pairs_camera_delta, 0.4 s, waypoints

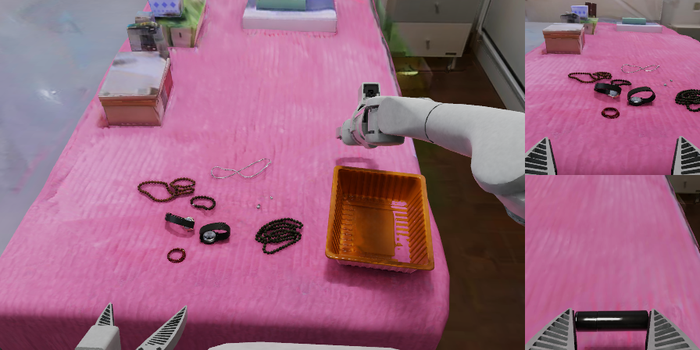R 233 -101 1150, 4 -1 100, 100 2 -4, 72. L -197 234 777, 8 -35 93, 100 1 -8, 119. Camera 805, -2 -73 -69

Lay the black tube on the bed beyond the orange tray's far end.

R: position x=+1 y=+23 z=+19 rotation rx=+0.0 ry=+0.4 rz=+0.4 grip=-5
